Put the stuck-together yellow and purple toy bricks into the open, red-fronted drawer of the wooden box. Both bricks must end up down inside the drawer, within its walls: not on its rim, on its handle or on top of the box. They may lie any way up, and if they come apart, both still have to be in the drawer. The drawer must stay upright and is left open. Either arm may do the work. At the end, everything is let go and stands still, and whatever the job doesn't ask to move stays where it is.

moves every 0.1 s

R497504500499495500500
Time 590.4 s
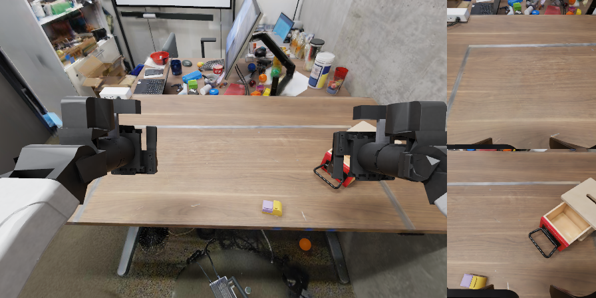C547 R575608328502568573600500497074 L449605331501563578600502498074

R494508500498491500500
R491514499496484500500
R488520499494479499500
R486526498492475499500
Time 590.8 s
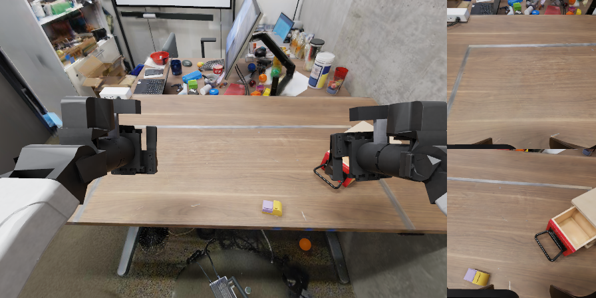C547 R573609329493568573599499510074 L449605331501563578600502498074

R484532498491473499500
R484535496490471498500
R484536494489471498500
R483538492488470497500
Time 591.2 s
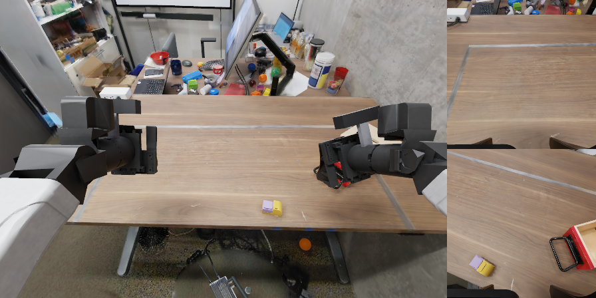C547 R569615330477572566594497535074 L449605331501563578600502498074

R483538490488470497500
R483535490489470497500
R483532490490470497500
R483530491491470497500
